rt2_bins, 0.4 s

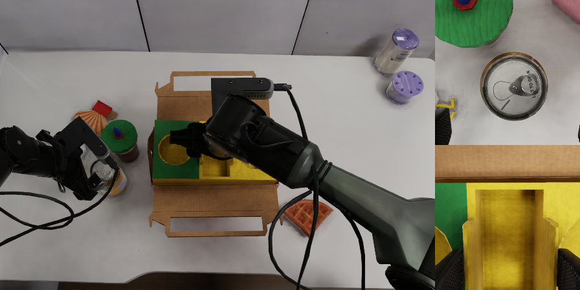R 286 0 245, 32 9 -94, 2 -100 -9, 60. L 276 258 143, 23 -25 -94, -75 -67 -1, 84. Camera 10 5 863, 40 -1 -91, 0 -100 1

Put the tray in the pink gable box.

0 131 130 107 120 138 128 131 128 128 128 128 128 128 39
